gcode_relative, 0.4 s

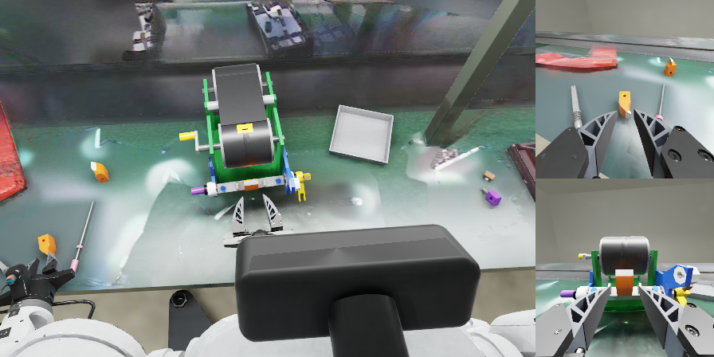R 383 59 116, 100 9 2, 9 -100 -1, 46. L 301 539 51, 81 31 -50, 36 -93 0, 35. Camera 11 48 872, 50 -3 -87, -5 -100 0

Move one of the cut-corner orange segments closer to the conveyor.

T1 G91 G1 X0.0 Y0.0 Z0.0 A0.0 B0.0 C0.0 S46.6
T2 G91 G1 X3.8 Y1.3 Z-3.3 A0.0 B0.0 C0.0 S47.3
